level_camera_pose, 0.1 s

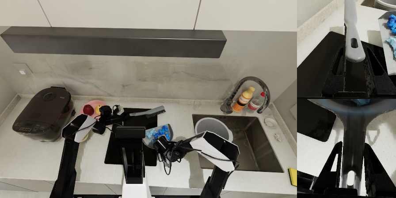R 91 876 304, -7 93 35, 96 -3 29, 26. L -107 839 548, 91 18 37, 37 0 -93, 21. Camera 989, 0 77 63, 100 0 0
R523719326493593535596497529026 L473710387591518537537500407021

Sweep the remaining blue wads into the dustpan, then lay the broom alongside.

R530717327491593536595497530000 L479711386590519540541500409000
